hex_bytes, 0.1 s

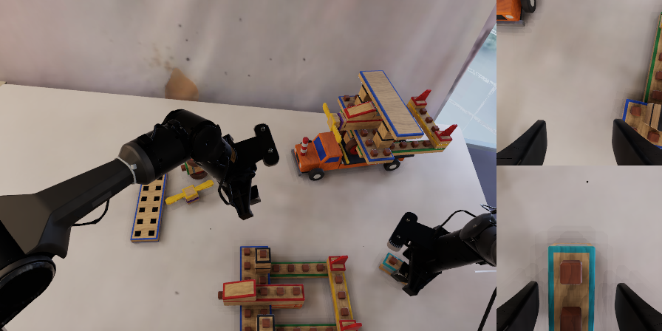R 335 697 264, -20 97 17, 63 0 78, 54. L 4 541 361, 37 91 20, 23 12 -97, 49. Camera 733, 0 79 61, 100 0 0

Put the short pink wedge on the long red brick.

8017FD82F8008008007807C976F8118397FD77B813
